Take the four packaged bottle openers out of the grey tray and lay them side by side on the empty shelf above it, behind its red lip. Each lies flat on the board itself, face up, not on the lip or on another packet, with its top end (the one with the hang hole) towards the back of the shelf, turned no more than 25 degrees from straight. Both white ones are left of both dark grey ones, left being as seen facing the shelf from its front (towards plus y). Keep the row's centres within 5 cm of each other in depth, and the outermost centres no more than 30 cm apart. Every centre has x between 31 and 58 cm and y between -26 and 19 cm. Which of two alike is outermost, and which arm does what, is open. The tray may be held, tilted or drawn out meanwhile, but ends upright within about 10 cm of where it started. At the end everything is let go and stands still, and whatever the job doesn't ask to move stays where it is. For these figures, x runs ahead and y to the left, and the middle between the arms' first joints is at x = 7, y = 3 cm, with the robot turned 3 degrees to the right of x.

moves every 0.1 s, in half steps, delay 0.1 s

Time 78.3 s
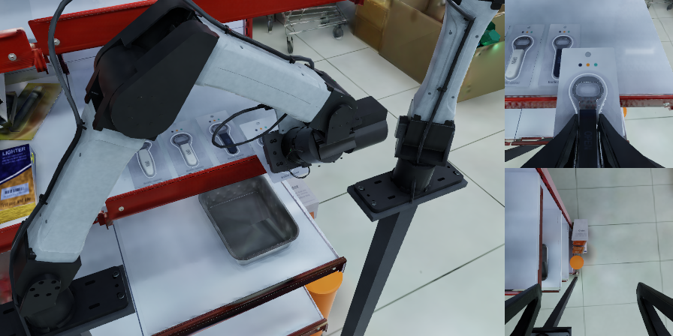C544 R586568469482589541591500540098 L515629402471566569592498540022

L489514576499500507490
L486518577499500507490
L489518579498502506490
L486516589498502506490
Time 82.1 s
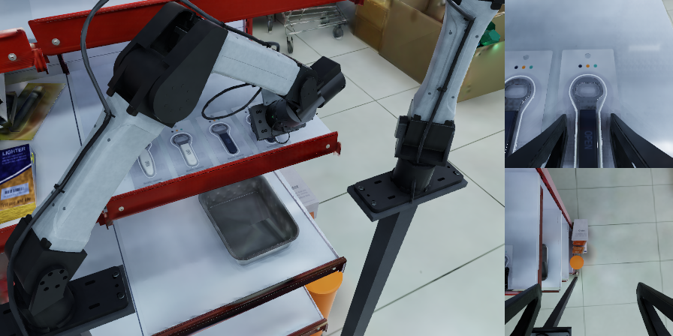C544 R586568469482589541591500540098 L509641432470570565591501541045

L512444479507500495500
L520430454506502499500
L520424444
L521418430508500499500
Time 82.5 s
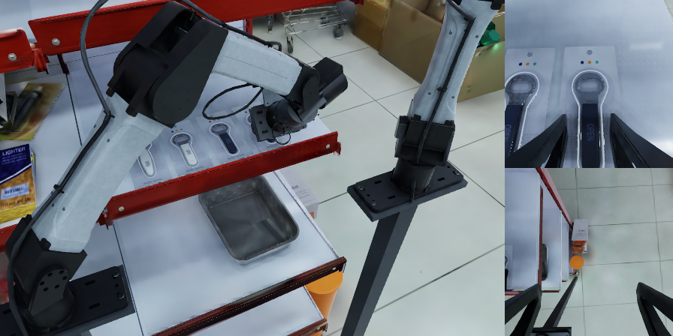C544 R586568469482589541591500540098 L511639428470571564592503539045

L512420422508498499500
L500428430509496502500
L491434426509494502500
L489436429509494502500
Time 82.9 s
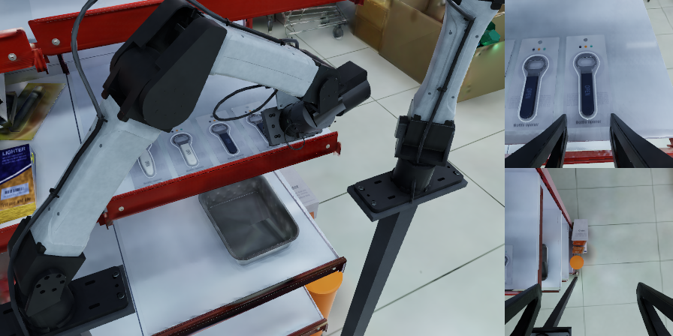C544 R586568469482589541591500540098 L515632415471570566593503538045

L487440430507494501500
L488444451508494499500
L486448460508494499500
L481452466508494499500
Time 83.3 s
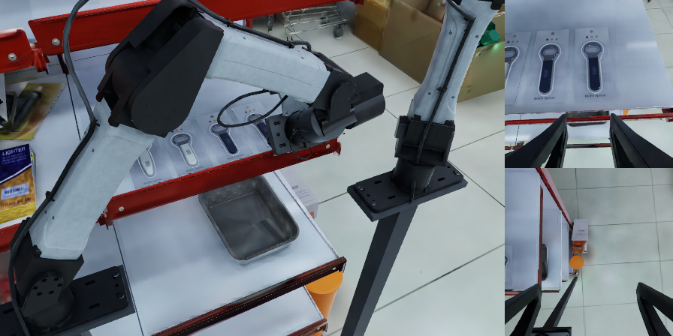C544 R586568469482589541591500540098 L516629407471569566592503538045

L481452466508496499500
L485452467508498499500
L489452473507498498500
L489454478507498498500
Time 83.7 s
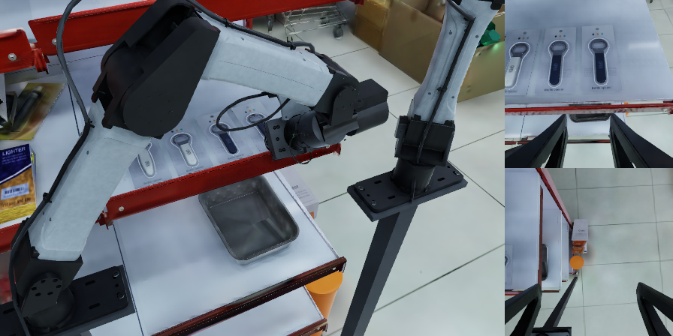C544 R586568469482589541591500540098 L515627403470569566592503539045

L488458480507498498500
L488458480507498498500
L488456477508498499500
L488458483508498499500
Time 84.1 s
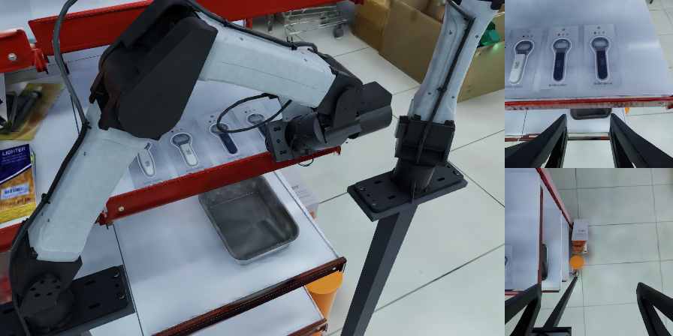C544 R586568469482589541591500540098 L515626400470569566592503540045

L486462489508498499500
L487464494507498498500
L487464497507498498500
L488462498507500498500
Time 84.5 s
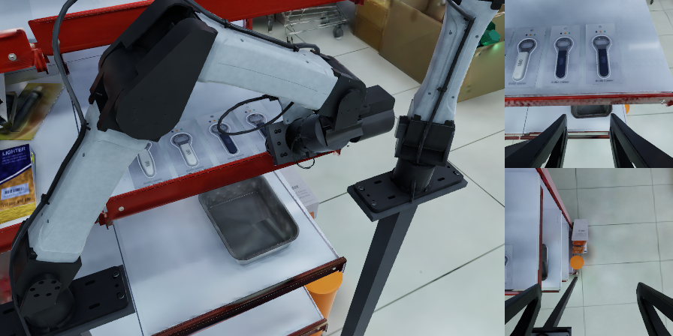C544 R586568469482589541591500540098 L515626399469569566592503540045

L488462498507500498500
L491466498506500499500
L496480499
L496496499
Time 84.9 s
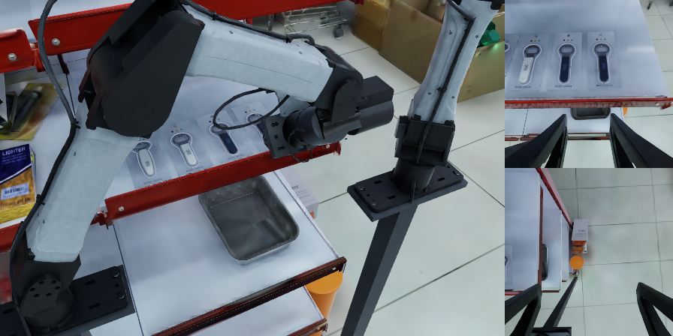C544 R586568469482589541591500540098 L514620399470567568591501540045

L500504500
L500506500
L501506498
L501506498
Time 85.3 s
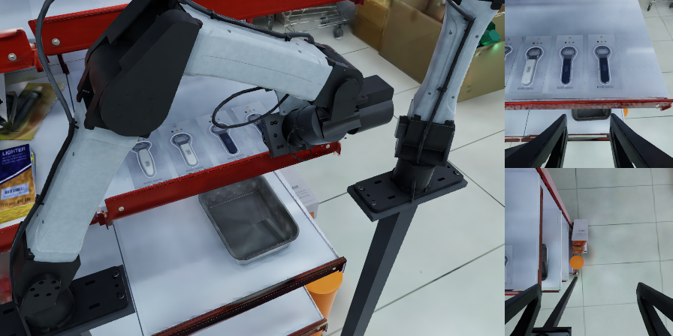C544 R586568469482589541591500540098 L514620399469567568592501540045

L501504498
L500504500
L500506500
L500504500
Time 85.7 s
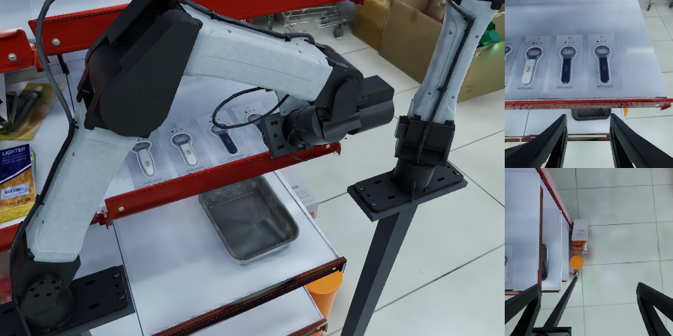C544 R586568469482589541591500540098 L514620398470567568592501540045

L500504500
L500504500
L500504500
L500504500
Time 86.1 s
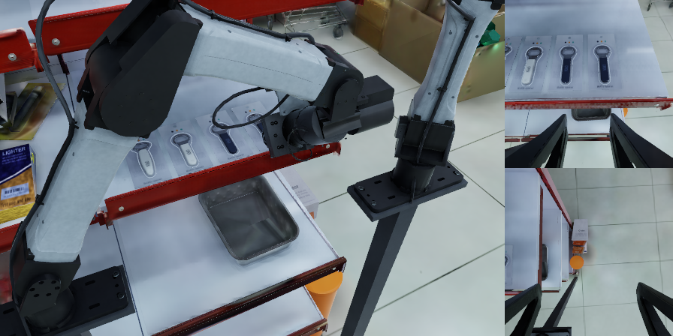C544 R586568469482589541591500540098 L514620398470567568592501540045

L500504500
L500504500
L500504500
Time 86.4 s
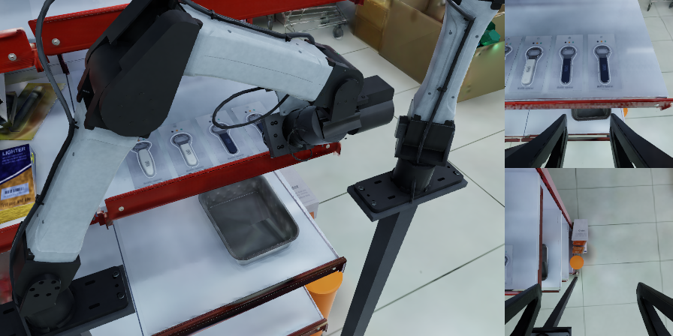C544 R586568469482589541591500540098 L514620398470567568592501540045

L500504500
L500504500
L500504500
L500504500
done
